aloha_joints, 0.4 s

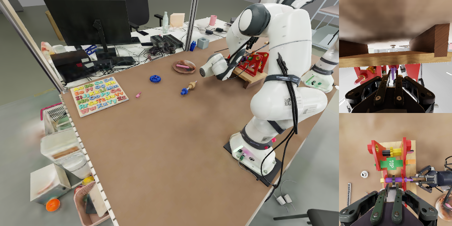R joints 3 21 44 -102 -15 115 -118, 445 -93 220, -7 -2 -100, 14 99 -3, 25. L joints -30 44 2 -111 -110 99 -21, 459 -3 122, -11 -99 -1, 99 -11 6, 18. Camera 4 1086 669, 47 -45 -76, -62 -78 7
[-0.517, 0.767, 0.027, -1.931, -1.914, 1.728, -0.360, 0.21, 0.058, 0.358, 0.774, -1.775, -0.259, 2.000, -2.061, 0.29]

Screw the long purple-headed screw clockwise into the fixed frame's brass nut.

[-0.517, 0.766, 0.026, -1.932, -1.913, 1.729, -0.358, 0.01, 0.058, 0.358, 0.774, -1.775, -0.259, 2.000, -2.061, 0.28]
